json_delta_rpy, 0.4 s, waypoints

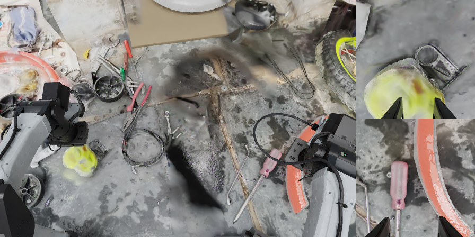R 233 -386 172, 28 -18 -94, -54 -84 0, 42. L 315 260 96, 7 0 -100, 4 -100 0, 27. Camera 51 -50 859, 40 0 -91, -1 -100 0

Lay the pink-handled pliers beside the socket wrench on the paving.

{"right": {"rotation": {"roll": 0.0, "pitch": 0.0, "yaw": -0.1}, "grip": 0.44}, "left": {"position": {"x": 126.0, "y": -115.4, "z": 4.2}, "rotation": {"roll": 0.0, "pitch": -5.4, "yaw": -14.4}}}
